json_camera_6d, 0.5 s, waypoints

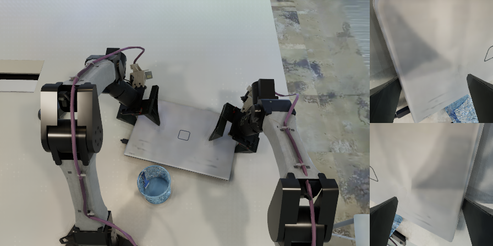R 120 60 843, -43 22 87, 84 45 30, 87. L -122 -5 878, 51 42 75, 84 -6 -54, 87. Camera 807, 0 -48 -88
{"right": {"position": [0.120, 0.060, 0.843], "rotation": [0.323, -0.868, 0.378, 0.842, 0.446, 0.304], "gripper": 0.087}, "left": {"position": [-0.122, -0.005, 0.878], "rotation": [0.182, -0.907, 0.380, 0.841, -0.057, -0.538], "gripper": 0.087}}

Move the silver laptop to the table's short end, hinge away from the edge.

{"right": {"position": [0.118, 0.052, 0.793], "rotation": [0.408, -0.844, 0.348, 0.756, 0.526, 0.390], "gripper": 0.086}, "left": {"position": [-0.042, -0.027, 0.832], "rotation": [0.309, -0.894, 0.324, 0.727, 0.002, -0.687], "gripper": 0.087}}
